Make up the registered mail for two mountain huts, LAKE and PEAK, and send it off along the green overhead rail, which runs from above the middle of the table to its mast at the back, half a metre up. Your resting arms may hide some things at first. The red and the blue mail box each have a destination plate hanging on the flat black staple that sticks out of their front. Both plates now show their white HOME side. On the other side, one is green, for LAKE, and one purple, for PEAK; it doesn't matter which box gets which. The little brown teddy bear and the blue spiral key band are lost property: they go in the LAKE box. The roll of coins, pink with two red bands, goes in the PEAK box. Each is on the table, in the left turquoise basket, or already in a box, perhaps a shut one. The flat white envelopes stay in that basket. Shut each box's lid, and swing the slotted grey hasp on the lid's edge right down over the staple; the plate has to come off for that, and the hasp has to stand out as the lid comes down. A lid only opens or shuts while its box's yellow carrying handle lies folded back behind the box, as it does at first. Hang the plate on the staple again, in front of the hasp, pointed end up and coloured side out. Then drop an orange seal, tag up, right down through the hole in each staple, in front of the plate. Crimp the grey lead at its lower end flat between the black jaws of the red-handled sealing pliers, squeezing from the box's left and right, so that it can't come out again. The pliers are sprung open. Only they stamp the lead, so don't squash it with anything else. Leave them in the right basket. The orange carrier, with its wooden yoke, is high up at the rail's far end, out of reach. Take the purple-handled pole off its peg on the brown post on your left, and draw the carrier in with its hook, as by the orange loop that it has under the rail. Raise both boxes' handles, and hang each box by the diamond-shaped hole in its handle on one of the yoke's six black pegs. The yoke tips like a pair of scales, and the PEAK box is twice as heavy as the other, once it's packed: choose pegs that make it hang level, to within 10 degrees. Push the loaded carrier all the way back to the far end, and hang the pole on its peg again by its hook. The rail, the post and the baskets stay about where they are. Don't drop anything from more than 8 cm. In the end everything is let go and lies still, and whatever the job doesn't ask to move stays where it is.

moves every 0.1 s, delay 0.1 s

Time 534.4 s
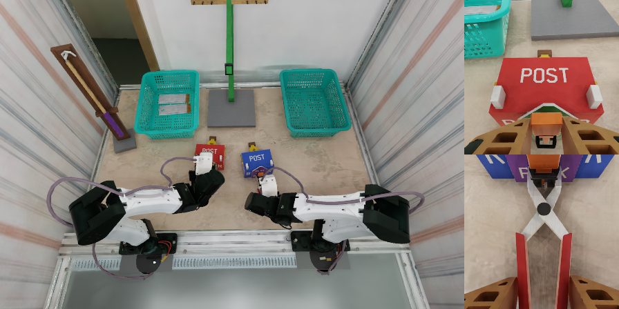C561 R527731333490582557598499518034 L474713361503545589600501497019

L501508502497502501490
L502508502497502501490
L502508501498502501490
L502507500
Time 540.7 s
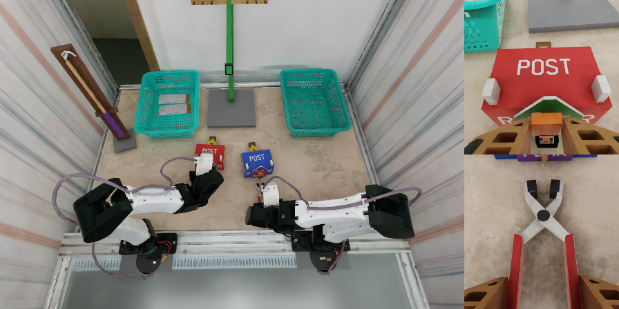C561 R528731326490581558599500517048 L474718362504547588600502495019

L501510500
L501509500
L501508501
L501508501
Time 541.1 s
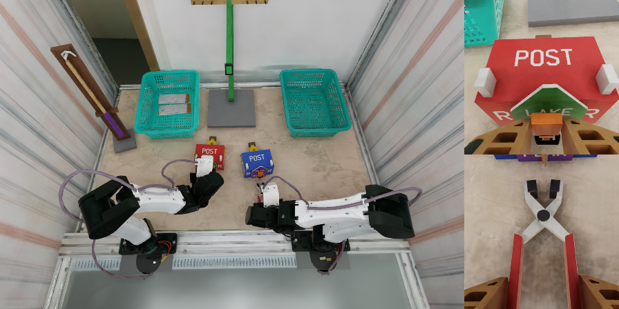C561 R528731326490581558599500517048 L474722362504547588600502494019

L501506501
L501503501
hold
hold
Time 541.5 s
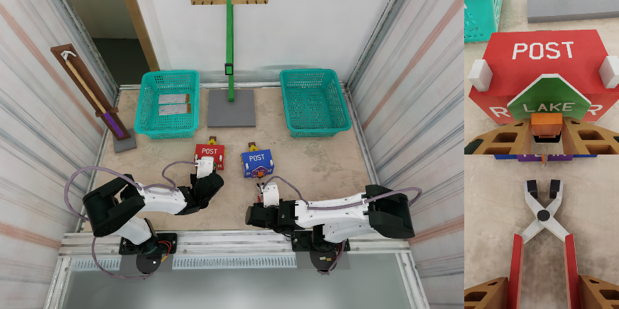C561 R528731326490581558599500517048 L474723362504547588600502494019

hold
hold
L500502500
L500502500
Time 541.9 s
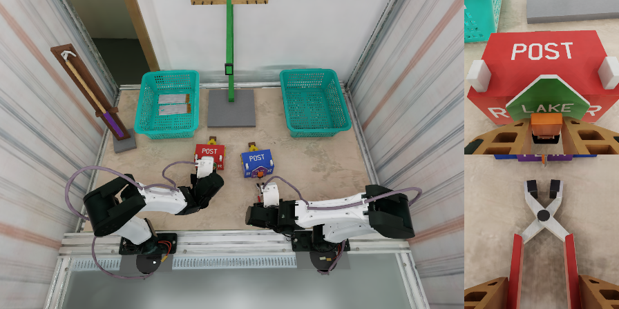C561 R528731326490581558599500517048 L474723362504546588600501494019

L500502500500500500515
L499502499499500501515
L499502499499500501512
hold
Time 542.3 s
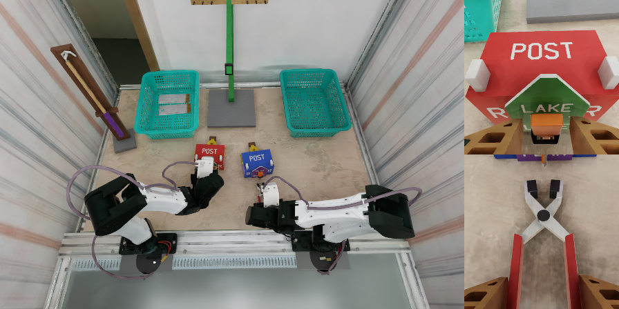C561 R528731326490581558599500517048 L474723362504546589600501494032

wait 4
R489499500 L495493488500499501510
R478498500 L490485476501499501510
R467495501 L486477467502498500505
R456488502501501505500 L474474479505496500500
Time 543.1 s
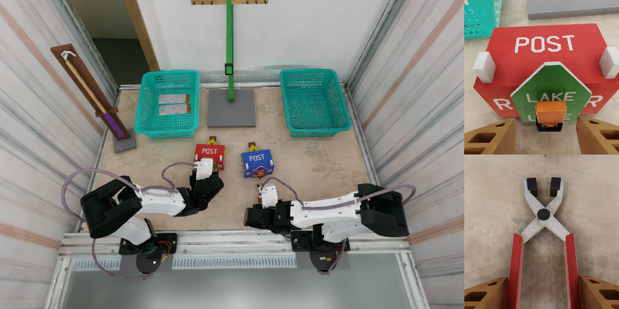C561 R526733325495582557598494518048 L474720357506547588600501492042

R454486503501502507500 L460479495507493501500
R456487503501503506500 L449486507507492504500
R467489504501503506500 L461489508506493504500
R467489504501504506500 L468483510508495503500
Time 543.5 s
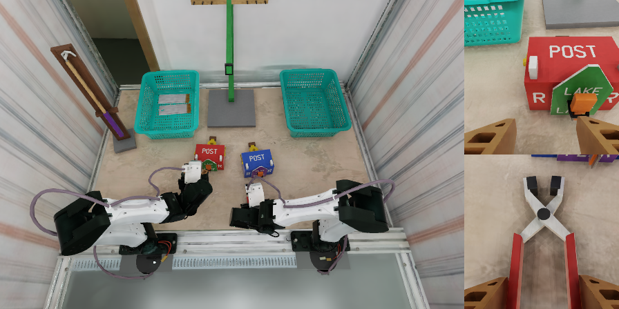C561 R514732326494582557598495518048 L460716356499543590600502499042

R467489504501505505500 L470481512509497502500
R461489504501506505500 L462478515511496501500
R470490504501505504500 L475479513510499499500
R474491504501506503500 L480477513510501498500
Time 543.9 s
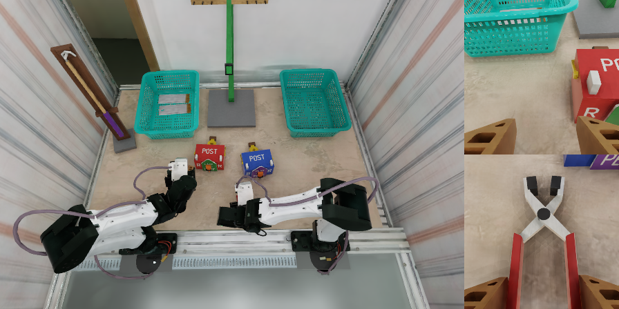C561 R505731326493582557599498515048 L448714359491538592600506507042

R474492505500507501500 L479477514510502498500
R468491505500508501500 L470475516511501498500
R474491505501506501500 L481478513510502498500
R477492504501506501500 L484477513511504499500
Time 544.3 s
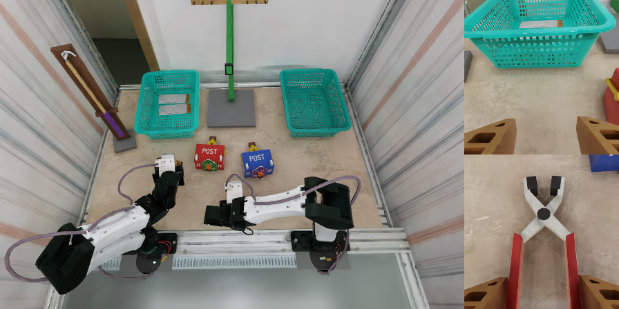C561 R496730327495582556599499510048 L436711363486533593599506513042

R478493504500507500500 L482477514511504499500
R471493505500508500500 L472473517513502499500
R477493504501507500500 L483473514513503498500
R480494505501506500500 L486471514514505499500
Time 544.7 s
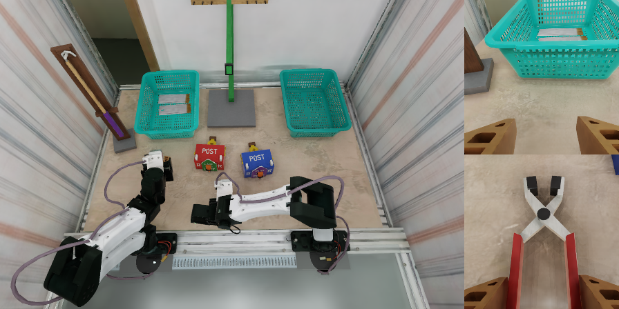C561 R487729328498583556600499505048 L425709367481528594598506518042

R482494506501506499500 L484470515514506499500
R476494508500506499500 L473469518515503500500
R481494507501506500500 L484473515513504500500
R486496510501505499500 L487470516515506501500
